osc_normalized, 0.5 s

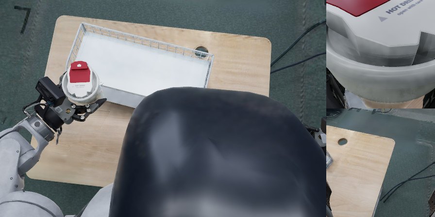R 351 -334 286, 92 28 -27, 29 -96 0, 121. L 338 250 306, 80 -59 -12, -60 -80 0, 96. Camera 113 33 1147, 22 3 -98, 12 -99 0

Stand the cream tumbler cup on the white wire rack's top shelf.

[0.000, 0.000, 0.000, 0.000, 0.000, 0.000, -1.00, 0.329, -0.202, 0.044, 0.001, -0.005, 0.003, 0.09]
